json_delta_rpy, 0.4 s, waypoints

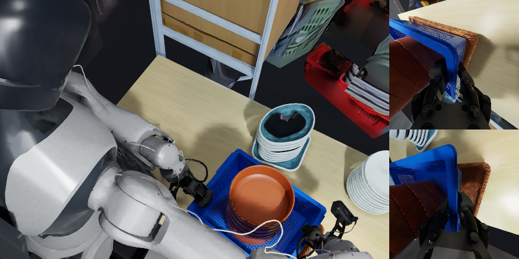R 278 -599 130, 39 43 -82, -12 -85 -50, 11. L 206 -294 126, 3 -61 -79, 10 79 -60, 15. Camera -134 -463 1277, 41 25 -88, 52 -85 0

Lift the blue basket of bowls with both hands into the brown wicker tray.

{"right": {"position": {"x": -1.2, "y": -16.3, "z": -3.7}, "rotation": {"roll": -0.1, "pitch": 0.5, "yaw": 0.0}, "grip": 0.00}, "left": {"position": {"x": 6.0, "y": -18.5, "z": 1.7}, "rotation": {"roll": -0.7, "pitch": -0.9, "yaw": -0.4}, "grip": 0.00}}
